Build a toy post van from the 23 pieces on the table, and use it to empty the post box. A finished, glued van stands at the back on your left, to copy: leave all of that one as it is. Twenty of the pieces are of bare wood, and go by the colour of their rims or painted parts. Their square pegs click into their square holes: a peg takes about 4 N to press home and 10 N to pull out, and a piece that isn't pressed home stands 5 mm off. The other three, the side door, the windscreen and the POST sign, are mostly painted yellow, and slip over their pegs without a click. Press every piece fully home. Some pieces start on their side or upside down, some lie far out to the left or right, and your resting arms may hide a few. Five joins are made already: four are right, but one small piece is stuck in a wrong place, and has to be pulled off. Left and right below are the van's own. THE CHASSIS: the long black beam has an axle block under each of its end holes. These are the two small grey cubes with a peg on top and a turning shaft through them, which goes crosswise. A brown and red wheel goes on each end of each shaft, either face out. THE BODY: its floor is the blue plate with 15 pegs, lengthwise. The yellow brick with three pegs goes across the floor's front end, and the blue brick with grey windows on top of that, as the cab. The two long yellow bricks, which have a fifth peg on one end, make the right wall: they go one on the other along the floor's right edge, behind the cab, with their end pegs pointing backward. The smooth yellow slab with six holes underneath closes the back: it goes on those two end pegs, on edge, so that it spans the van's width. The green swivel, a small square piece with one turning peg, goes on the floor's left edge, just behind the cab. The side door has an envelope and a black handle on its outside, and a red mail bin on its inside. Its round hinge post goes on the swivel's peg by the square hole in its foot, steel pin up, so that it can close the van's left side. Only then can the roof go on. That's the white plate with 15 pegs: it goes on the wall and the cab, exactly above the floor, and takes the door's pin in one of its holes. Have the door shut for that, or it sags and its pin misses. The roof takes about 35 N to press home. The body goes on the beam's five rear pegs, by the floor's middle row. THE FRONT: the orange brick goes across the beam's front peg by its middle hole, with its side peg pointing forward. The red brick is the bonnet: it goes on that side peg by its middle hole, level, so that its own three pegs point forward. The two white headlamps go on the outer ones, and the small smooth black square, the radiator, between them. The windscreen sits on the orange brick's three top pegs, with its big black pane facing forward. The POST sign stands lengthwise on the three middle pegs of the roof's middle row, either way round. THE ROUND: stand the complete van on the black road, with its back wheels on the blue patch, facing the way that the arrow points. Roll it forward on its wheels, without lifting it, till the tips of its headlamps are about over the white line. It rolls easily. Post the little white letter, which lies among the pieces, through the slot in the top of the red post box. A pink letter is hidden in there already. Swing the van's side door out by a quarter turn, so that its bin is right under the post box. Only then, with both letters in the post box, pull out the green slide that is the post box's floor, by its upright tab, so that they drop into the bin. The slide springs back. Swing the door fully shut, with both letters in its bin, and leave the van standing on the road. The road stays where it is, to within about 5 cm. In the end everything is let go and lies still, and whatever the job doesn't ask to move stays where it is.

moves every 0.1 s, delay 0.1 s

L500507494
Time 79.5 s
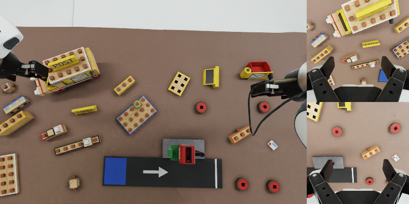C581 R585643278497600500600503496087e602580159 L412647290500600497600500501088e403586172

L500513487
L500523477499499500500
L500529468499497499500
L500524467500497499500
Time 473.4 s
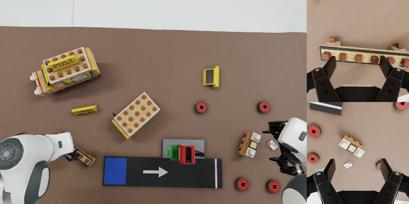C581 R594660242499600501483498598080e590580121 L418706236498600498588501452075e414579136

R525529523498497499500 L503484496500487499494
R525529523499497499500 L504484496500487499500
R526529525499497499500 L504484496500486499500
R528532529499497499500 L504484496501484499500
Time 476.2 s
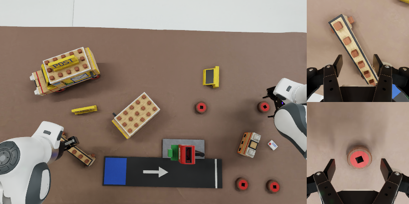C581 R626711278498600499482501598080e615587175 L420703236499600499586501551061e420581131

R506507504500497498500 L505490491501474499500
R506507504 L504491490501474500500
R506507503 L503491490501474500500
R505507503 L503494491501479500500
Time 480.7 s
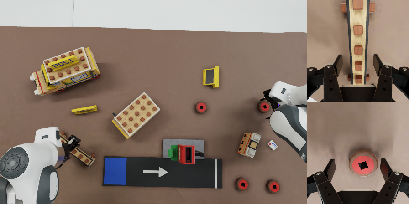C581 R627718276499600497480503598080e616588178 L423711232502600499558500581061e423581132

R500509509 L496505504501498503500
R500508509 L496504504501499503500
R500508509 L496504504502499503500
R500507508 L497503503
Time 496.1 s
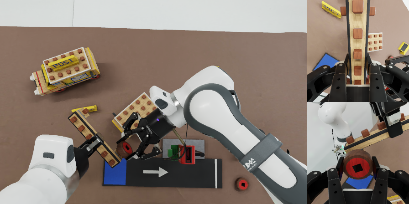C581 R480651236426534443447522582052e595590181 L462647246515592536575465557032e425589105

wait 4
R499501499 L501499500
R497501498 L503498501500500499490
R496502496 L504496502500499498490
R495503495 L505495502
R494503494 L507494503501499498490
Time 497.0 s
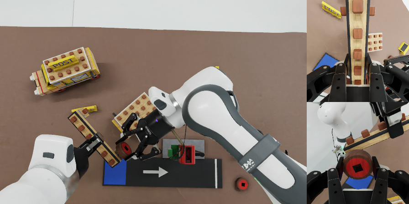C581 R479651236425534443447522582052e595590181 L462647246515592536574465557032e426589105

R493504492500499500490 L509493503501499497490
R493504491 L510492504501498497490
R492504490 L511491505501498496490
R492505490499498500490 L512491505501498496490
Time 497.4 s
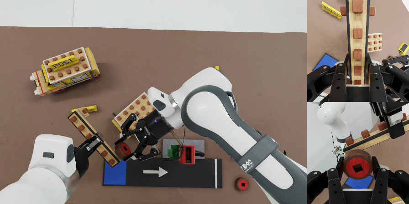C581 R478651235425534443448522582052e595590181 L462647246515592536574465557032e426589105

R491505489 L513490505501498495490
R490506488 L513490505501498495490
R489506486 L513490505501498495490
R488507485 L513490505501498495490
R487507484 L514490505501498495490
R487507484499497500490 L514490505501498495490
R487507484499497500490 L514490505502498495490
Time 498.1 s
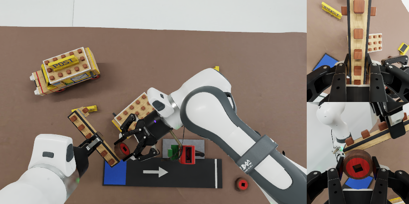C581 R478651235425534443448523582052e595590181 L462647246515592536574465557032e426589105

R488507484499497500490 L514490505502498495490
R488506484499497500490 L515490505502498495490
R488506484499497500490 L515490505502498495490
R488506484499497500490 L515490505502498495490
R488506485499497500490 L514490505502498495490
R488506485499497500490 L515489505502498495490
R490505488 L515489505502498495490
R492504490 L515489505502498495490
R493503491499498500490 L515489505502498495490
R495502494 L515489505502498495490
R497502496500499500490 L515489505502498495490
R498501498 L515489505502498495490
R498501498500499500526 L515489505502498495490
R498501497500499500526 L514490504501498495490
R498501497500499500526 L514490504501498496490
R498501497500499500520 L512492503501498497490
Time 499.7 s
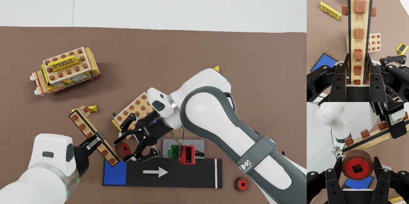C581 R478651235425534443448523582063e595590181 L463645247517591538573463557032e426589105

R499501498500499500508 L505498501
L500503499
L497505499
L497504498
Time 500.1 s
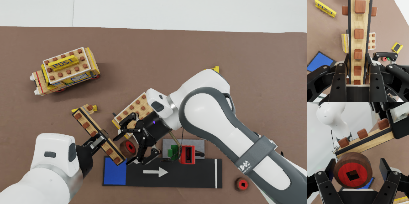C581 R477651235425534443448523582077e595590181 L466643248518590538572461558032e426589106

L497503498
L497502498
L497501498
L497501498
L497501498
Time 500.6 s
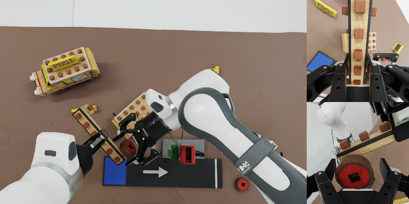C581 R477651234425534443448523582077e595590181 L466644248518591538571461558032e426588107

L498500498
L498499498
L498499498
L498499499
L497499499
L497499499
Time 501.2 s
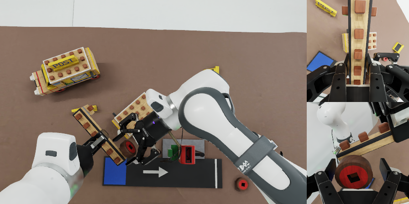C581 R477652234425534443448523582077e595590181 L466645248518591538572461558032e426588107

L497499499
L498499499
L498499499
L499499499
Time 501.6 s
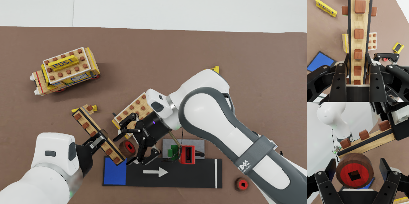C581 R477652234426534443447523582077e595590181 L466644248518591538572461558032e425588106

hold
hold
hold
hold
hold
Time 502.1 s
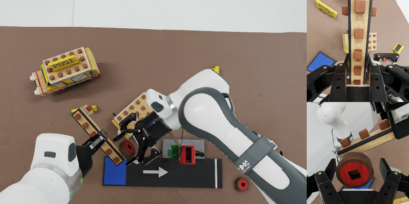C581 R477652234426534443447523582077e595590181 L466644248518591538572461558032e426589106

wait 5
R507497506 L493504494
R514493511 L487507489
R525489519 L499510491498505498490
R534485523 L514510494496509496490
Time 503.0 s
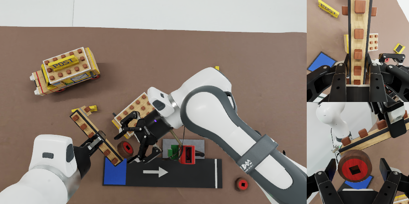C581 R480651237425535444448522583077e596590181 L463646246517591538571462559032e425589105

R532486521 L523508498496512495490
R534496520499500498500 L529506503495514492490
R535506518500500496500 L532506508493517490490
R537512518501500495500 L534505512492518489490
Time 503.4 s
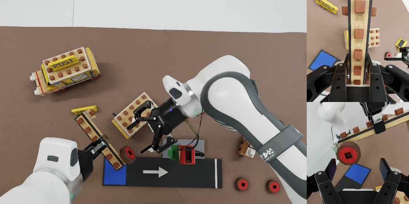C581 R489649244425536444448521583077e598590182 L467647244521591535575462554032e423588105

R538517517502500493500 L536504514491519488490
R538520517504500492500 L536502515491519487490
R537522515505500491500 L536501514491520486490
R536524514506500490500 L535500514492520486490
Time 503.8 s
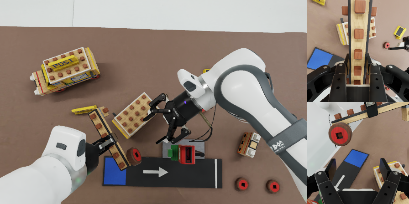C581 R502656251428545447452522585077e601590183 L474649246533591526580459544032e420584114

R536525514508500489500 L535500513493519486490
R536526515509501489500 L534500513493519486490
R536526515510502488500 L534499512494519485490
R537527515511502487500 L534498513494519484490
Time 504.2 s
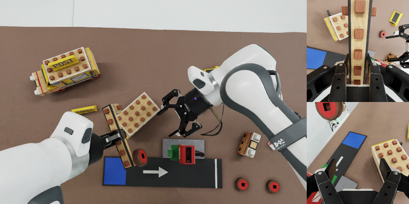C581 R513665257434557452455521587077e602591183 L480649248544589516582454534032e416581124

R537526512511502486500 L533498513495518484490
R537526510511502486500 L533498514495518484490
R538527509512503485500 L533498514495518483490
R537525507512503486500 L532498515496517483490
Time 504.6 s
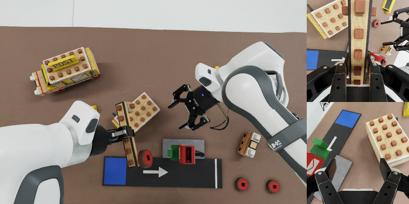C581 R522673263441569458458518589077e602590183 L486650249553584507581447525032e414579131

R538525506512503486500 L533498516497516483490
R539526506512503485500 L533497516497516483490
R539526506512503485500 L534497515497516482490
R539526506511503486500 L535496517498516482490
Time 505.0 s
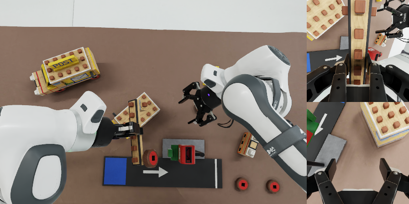C581 R533683269451582470463512592077e602589181 L493650251563577496577437514032e412579142

R539526506511503486500 L536497518498515481490
R540526507511503486500 L538497519498514481490
R539527507510503487500 L537497519498512483490
R539527506509504488500 L536497519499510485490
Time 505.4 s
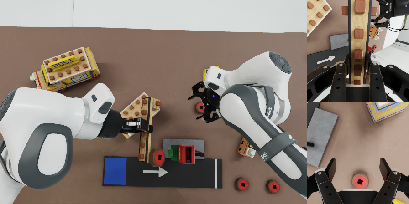C581 R544692274462590480466507594077e602588180 L501650253571569488570429506032e410580152

R538528506509504488500 L534496519499508486490
R528518501506503491500 L527495516499506489490
R523518500505503493500 L520495514499504491490
R520517500504503494500 L515495512499503492490
